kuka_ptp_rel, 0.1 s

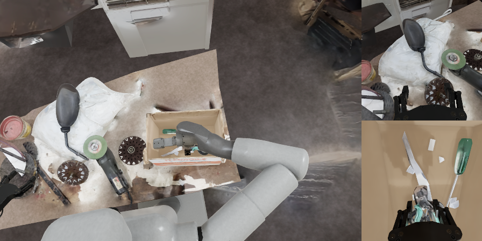R joints 83 60 -108 -120 27 60 44, 300 -192 71, 2 5 -100, 100 -7 1, 42. L joints 54 32 -79 -128 -34 45 -67, 262 425 275, 76 -31 -58, -39 -92 -2, 72. Camera 170 -211 1054, 25 3 -97, -15 -99 -7

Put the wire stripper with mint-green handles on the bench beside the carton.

R: PTP_REL {A1 -1.12, A2 -0.34, A3 -0.23, A4 0.82, A5 -0.07, A6 -1.29, A7 -0.59}
R: GRIP(41.7)
